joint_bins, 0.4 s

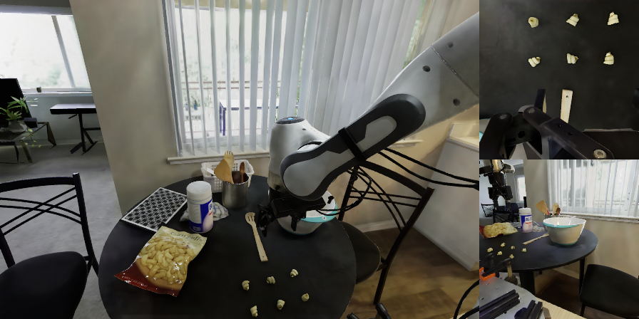R joints 28 -5 5 -143 -2 139 38, 390 249 250, 2 -3 -100, 3 100 -3, 88. Camera -89 521 736, 87 -26 -42, -28 -96 2

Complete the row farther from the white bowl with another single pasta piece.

128 128 129 127 127 130 130 254
